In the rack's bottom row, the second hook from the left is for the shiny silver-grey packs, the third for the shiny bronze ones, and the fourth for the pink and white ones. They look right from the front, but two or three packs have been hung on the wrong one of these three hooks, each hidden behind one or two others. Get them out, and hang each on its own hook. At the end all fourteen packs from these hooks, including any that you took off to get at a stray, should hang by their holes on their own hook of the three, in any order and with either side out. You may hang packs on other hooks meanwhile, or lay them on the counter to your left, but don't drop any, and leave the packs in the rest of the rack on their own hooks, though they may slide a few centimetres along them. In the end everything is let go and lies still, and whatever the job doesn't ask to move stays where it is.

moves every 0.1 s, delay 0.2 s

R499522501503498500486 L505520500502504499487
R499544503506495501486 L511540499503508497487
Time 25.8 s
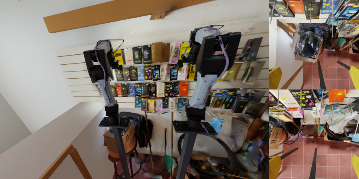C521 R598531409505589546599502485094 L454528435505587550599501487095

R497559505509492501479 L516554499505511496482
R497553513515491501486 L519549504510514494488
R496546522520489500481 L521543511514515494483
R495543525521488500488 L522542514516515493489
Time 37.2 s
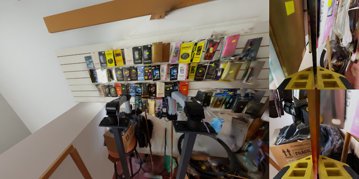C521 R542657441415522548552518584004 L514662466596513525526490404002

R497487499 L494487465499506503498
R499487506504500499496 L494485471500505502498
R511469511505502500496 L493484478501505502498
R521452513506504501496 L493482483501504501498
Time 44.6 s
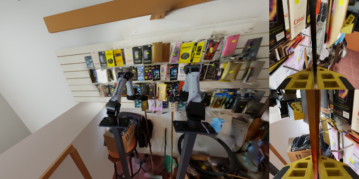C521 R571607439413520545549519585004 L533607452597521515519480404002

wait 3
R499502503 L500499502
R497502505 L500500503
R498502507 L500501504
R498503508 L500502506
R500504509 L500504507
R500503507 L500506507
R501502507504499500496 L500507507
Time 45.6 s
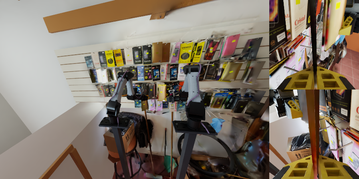C521 R571609441414523546550522583004 L533607453597521515519480404002

R501502506504498500496 L500507508
R501501504503498500496 L500505506
R500500503503498501496 L500503506
R499499503 L501502505
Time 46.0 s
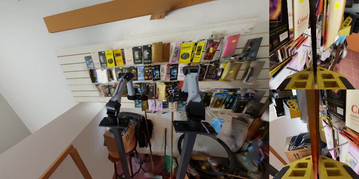C521 R572610444414522546550520584004 L534609455597521515519480404002

R498499504 L502502507
R499499505 L503502506
R499499502 L502502503
R498499499 L500502501
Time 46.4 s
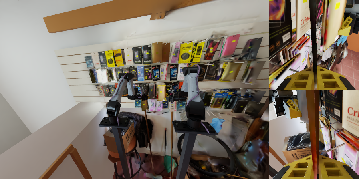C521 R572610446414522546550518585004 L535609457596521515520480404002

R498498497 L500502499
R498498497 L500502499
R498498497
R498498497
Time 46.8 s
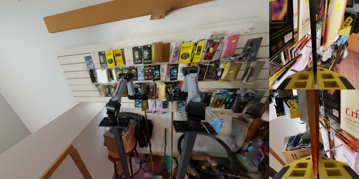C521 R572610447414522546550519585004 L535609458596522516520479404002

R498499497
R498498497
R498499497
R498499498
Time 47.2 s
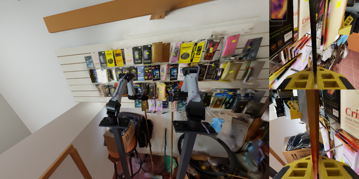C521 R572610447414522546550519585004 L535610458596522515520479404002

R499499498
R499499499
R499499499
hold
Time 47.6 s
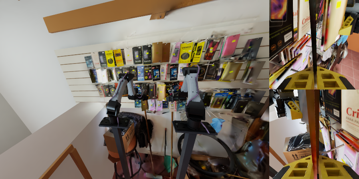C521 R572610446414521546550520585004 L535609458596522515520479404002

hold
hold
hold
R500500500500500499509 L500501500500500500514
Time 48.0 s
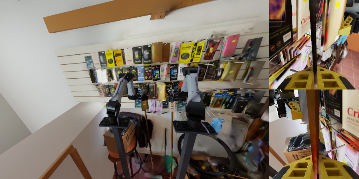C521 R572610446413521545549520585004 L535609457597521515519480404002

R500501500 L500503500500500500505
R501502501500500499516 L500502501500500500514
R502502502500500500515 L499502502500500500509
R504502502500501500517 L497501502500500500513
R505502502500501499508 L496501502500500500506
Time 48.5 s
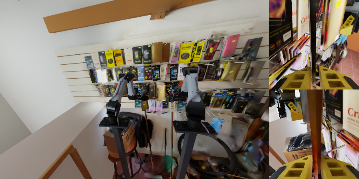C521 R571610446413520545549519585019 L535610458597521514519480404018

R509502501500501498505 L492504500
R513502500 L490506499
R517503497 L488507495
R518504494 L487507492
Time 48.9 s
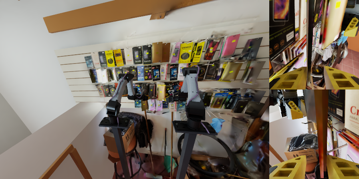C521 R573611445413520545548519586027 L533610459597521515519481404023

R508506474499501499500 L486508469500500500500
R497507456500500499500 L485507447
R489510457501501499500 L486506442503500499500
R488506472504501498500 L490497454507499498500
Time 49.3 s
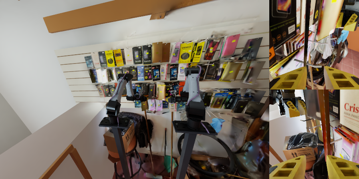C521 R575614439413520546549519585027 L528614451596523515520477405023

R490511497510501495500 L490501478511496498500
R489519512513502494500 L486514489510494500500
R483537516511503495500 L478536496507493504500
R477549515509503496500 L472548499506493507500
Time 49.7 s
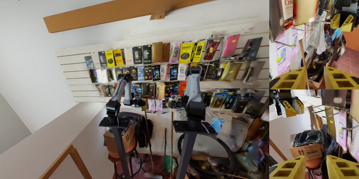C521 R571619430414519547550517585027 L523618439596522516521481404023

R477553519510505495500 L467554504507493507500
R481551526513507494500 L467556507508495506500
R483546531514507492500 L470553508510499502500
R484542530512506491500 L472549506511503498500
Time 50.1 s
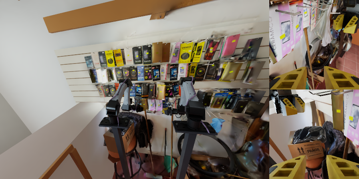C521 R559641427412517545547517586027 L513636439593527523528484406023

R487536534511506491500 L476544508513506494500
R489535536509506492500 L479540509513507492500
R496528548507509495500 L485533519511506493500
R501520558505511499500 L489528528509503494500
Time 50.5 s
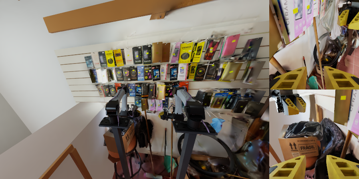C521 R552655433412517545547504588027 L504654445594522527528494404023

R507508568504511500500 L499514541504502496500
R511500572502511501500 L506506549499502497500
R508498555499509501500 L512500551494502498500
R504502538496508501500 L514501551492501499500
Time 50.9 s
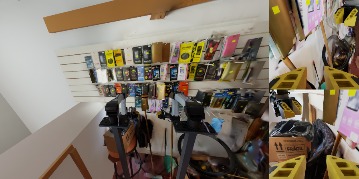C521 R552659451414513550550496587027 L501661459595513527526507404023

R499508519493507501500 L513506532489500500500
R495510512493506501500 L513511514487500500500
R497507511495506500500 L513516498486500500500
R500503512497506499500 L512516495488499500500
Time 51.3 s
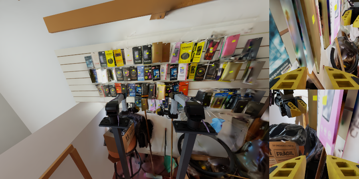C521 R552659458415513551551498586027 L504657476596511526525509404023

R503501513499507499500 L510512496491499500500
R504500513499507499500 L507508498493498501500
R504500513499507499500 L505505500494498501500
R504500512500506499500 L504504500495498501500
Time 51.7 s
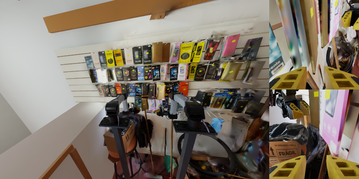C521 R551660458415513551551500586027 L506660475596512525524504403023

R503499511500505499500 L504504500495498500500
R502499508500504499500 L504503500496498500500
R501500504 L503502499496499500500
R501499502 L502502499
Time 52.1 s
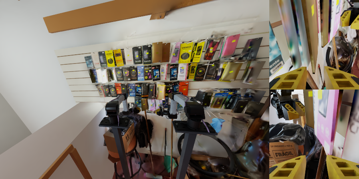C521 R552660460417514555555500583027 L506661475596513526526501403023

L501502499
hold
hold
hold
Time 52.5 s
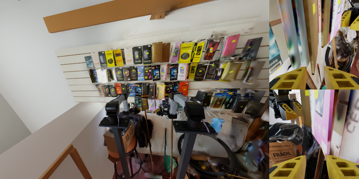C521 R552661461418515556556500583027 L507661475596514526526499404023

R500499503
R500499506
R500499509
R500498511
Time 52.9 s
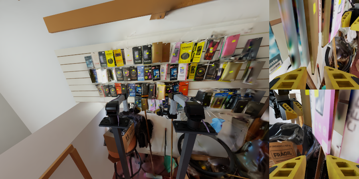C521 R552661461418515556556501583027 L507661475596514526526499404023

R499500508
R499501504
R499502501
R499502500
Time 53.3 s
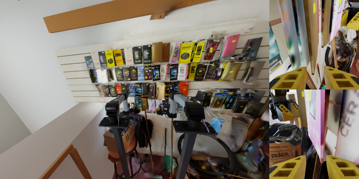C521 R553660463418515556556500583027 L507661475596514526526499404023

hold
hold
hold
R499502499
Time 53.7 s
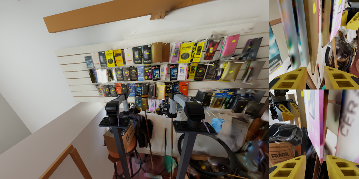C521 R553660464418515556556500583027 L507661475596514526526499404023

R499502498
R499503498
R499502498
R500502498
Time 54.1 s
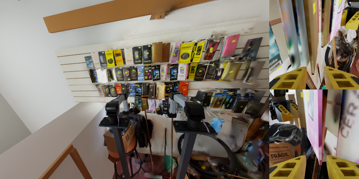C521 R553660464418515556556500583027 L507661475596514526526499404023

R500500499
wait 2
R498499500
R496498500
R495497500 L501500501
R494497500 L503501502
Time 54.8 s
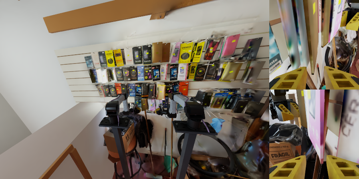C521 R552661463418515555556500583027 L507662475596514526526499404023

R495496500 L506501503
R496495501 L508500504
R496494501 L510498507
R496493502 L511497509
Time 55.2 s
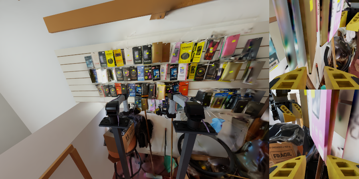C521 R550661462417516554555502583027 L509663474596514524525498403023

R495493501503501500500 L511498510
R495492501503501500500 L510498509502497500500
R496492502503501500500 L506498509502497500500
R498493503 L503496509502497500500
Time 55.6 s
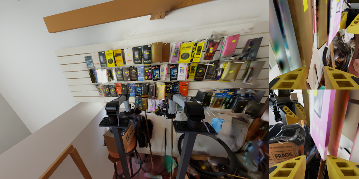C521 R548661462417516554555502584027 L512663473596515523524498403023

R499493505503501500500 L501494511503497500500
R499493506503501500488 L501494511503497500492
R499493508503501500488 L501493512503498500492
R498494510503501500488 L503493513504498500491
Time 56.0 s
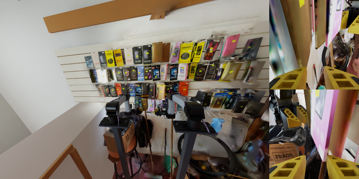C521 R547661461417515554555503584023 L513664473596515524524496403020

R497496512503501500495 L505494515504498500495
R497498511 L506495515503498500500
R498501507 L504497512
R500502503 L501498509
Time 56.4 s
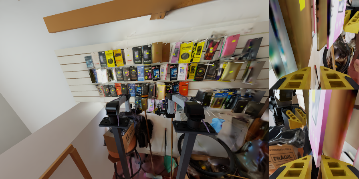C521 R546660464417514554555500584012 L514663475596514524524499403012

R501502502 L499498509
R502501502 L499497509
R502501502 L499497508
R501500502 L499498506
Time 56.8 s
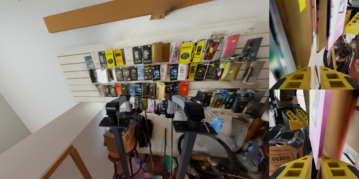C521 R546660464417514554555500584012 L515663476596515524524499403012

R501500502 L499498504
R501500502500501499488 L499499502501499500488
R501500501500500500488 L500499500500500500488
hold
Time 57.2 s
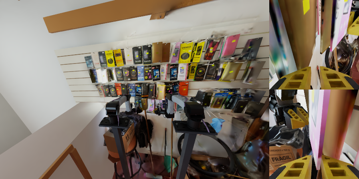C521 R546660465418514555556500583003 L515663477596515526526499403001

hold
hold
hold
hold
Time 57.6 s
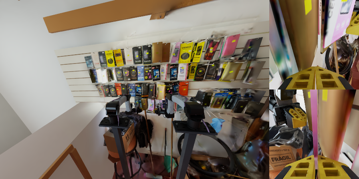C521 R546661465418514555556501583002 L515663477596515526526499403000

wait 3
L491498497
L482497494
L480495494
L478489501504500499500
L485483508507501499514
L493481510508502499505
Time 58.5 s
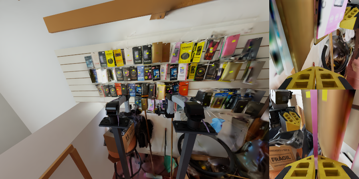C521 R546660465418514555556501583002 L510667472595517526527493404000

L499480512508502500505
L501481513508502500500
L503482514507502500523
L505485514506502500521
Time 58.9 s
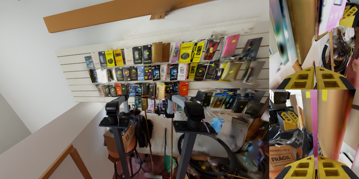C521 R546660465418514555555501583002 L508666473595516526527494404010

L505485513505502499511
L504485513506501499500
L502486512505501499500
L501487510505501500500
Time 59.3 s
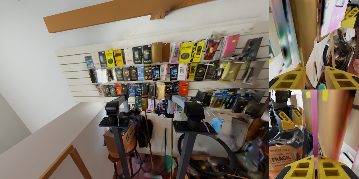C521 R546660465417514555555501583002 L508665474595516526527495404026

L501487510505501500500
L502487510505501500500
L502488509504501499500
L501488509504501499500
L501492506503501500500
L501495502
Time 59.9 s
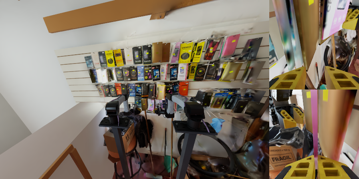C521 R546660465417514554555501583002 L508663476595515526526498404026

hold
L500503498
L499505496
L499505496
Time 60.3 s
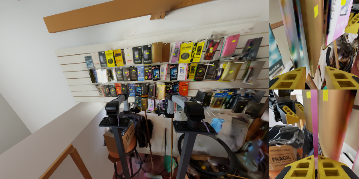C521 R546660465417514554555501583002 L509661477596514526526500403026

L499504497
L500504497
L500504497
L500503497
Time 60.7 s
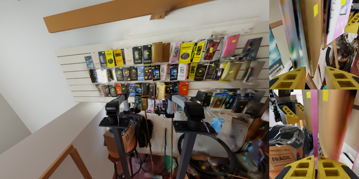C521 R546660465417514554555501583002 L509661477596514525526500403026

L499503497
L499503498
hold
hold
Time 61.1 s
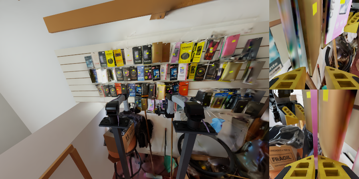C521 R546660465417514554555501583002 L509662476596515525526499403026

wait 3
L501501501
L502501502
L503501503
L504500504
L507502503
L509503501
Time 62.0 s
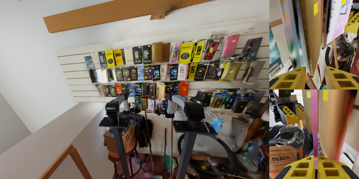C521 R546660465417514554555501584002 L509661477596514525526500403026

L510504500
L510506498
L509506498498498500500
L508506499498497500500
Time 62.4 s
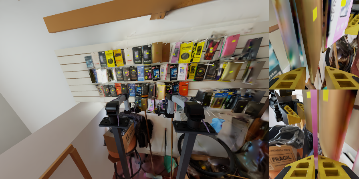C521 R546660465417514554555501584002 L512660477596514524524501403026

L505506500498497500500
L503505500499497500500
L501504501
L500504501
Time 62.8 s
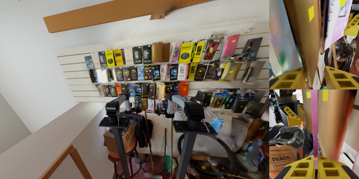C521 R546660465417514554555501584002 L514661477596515524524500403026

L500504500
L500504500
L501504500
L501502501
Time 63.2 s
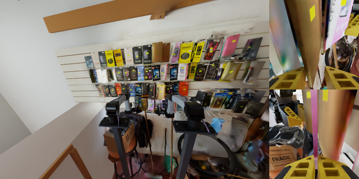C521 R546660465417514554555501584002 L513661477596515525525500403026

hold
hold
hold
hold
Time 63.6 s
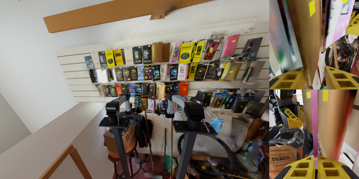C521 R546660465417514554555501584002 L514662477595515526526499404026

hold
L502499499
L504500497
L504500497
L504500497
L503501498499500500491
L502501499499500500491
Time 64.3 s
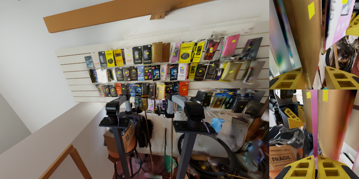C521 R546660465417514554555501584002 L515662477596514526526500403024

L502503501499500500489
L503504503499500500494
L502504502499500500493
L501505499
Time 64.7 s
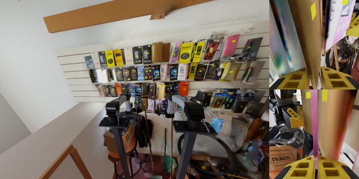C521 R546660465417514554555501584002 L515662478596514526526501403012

L500505497
L500505497
L500505497
L500505497
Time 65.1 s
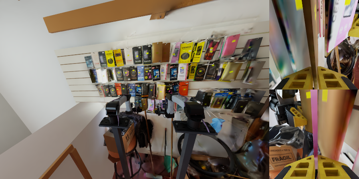C521 R546660465417514554555501584002 L516661478596513526526502404006

L500505497
L500503498
L500501499499500500494
L500499500500500500494
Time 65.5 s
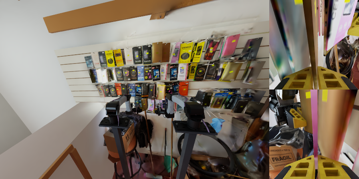C521 R546660465417514554555501584002 L516663478596514526526499403006

hold
hold
hold
hold
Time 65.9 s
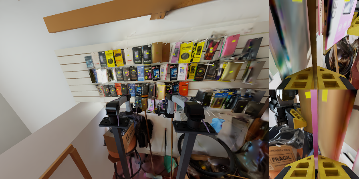C521 R546660465417514555555500583002 L516663477596515526526499404002

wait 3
R499499500501501501498 L500499500
R497497500503501503498 L501499500
R497495499503500504498 L501499501
R497494499502500504498
R497492488498499503498 L502497500501500498498
R496491478495498502498 L504495500502500496498
R496490464491496501498 L505494499502500495498
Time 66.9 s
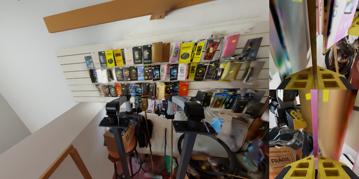C521 R546660464417511555556500583002 L516663477596515526526499404002

R495488456489495500498 L504494499503500495498
R495486460491494500498 L501493494502501497498
R494485468494494500498 L499491490501501498498
R495484477496494500498 L496491476498502500498
